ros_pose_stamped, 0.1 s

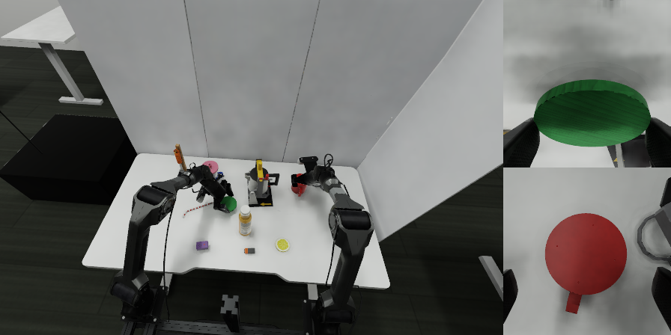R 515 -261 108, 49 12 -86, 24 -97 0, 100. L 399 74 42, -4 -48 -88, 100 -9 0, 79. Camera -116 -43 938, 63 3 -77, 8 -100 3
right_pose: {position: {x: 0.5149, y: -0.2606, z: 0.1079}, orientation: {x: -0.958, y: -0.116, z: -0.261, w: 0.031}}
right_gripper: {position: 0.0997}
left_pose: {position: {x: 0.3994, y: 0.0740, z: 0.0424}, orientation: {x: 0.715, y: 0.654, z: -0.181, w: 0.167}}
left_gripper: {position: 0.0789}

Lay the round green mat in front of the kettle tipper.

right_pose: {position: {x: 0.5148, y: -0.2605, z: 0.1079}, orientation: {x: -0.958, y: -0.116, z: -0.260, w: 0.031}}
right_gripper: {position: 0.1004}
left_pose: {position: {x: 0.4618, y: 0.0472, z: 0.0434}, orientation: {x: 0.615, y: 0.746, z: -0.161, w: 0.198}}
left_gripper: {position: 0.0634}
